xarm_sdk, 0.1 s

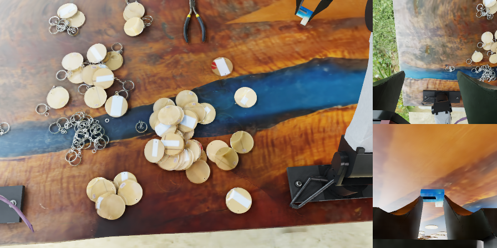R 407 -375 36, -2 0 -100, -61 -79 1, 33. L 278 426 313, 51 2 -86, 1 -100 -2, 87. Camera -104 -51 715, 34 -3 -94, -7 -100 0
right.set_servo_cartesian([407.0, -375.3, 35.6, 179.4, 1.2, -37.5])
right.set_gripper_position(318)
left.set_servo_cartesian([278.4, 426.3, 312.5, -179.0, -31.0, 0.3])
left.set_gripper_position(850)

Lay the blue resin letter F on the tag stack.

right.set_servo_cartesian([400.6, -370.8, 45.7, 179.4, 1.2, -36.0])
right.set_gripper_position(195)
left.set_servo_cartesian([278.4, 426.2, 312.7, -179.0, -31.0, 0.3])
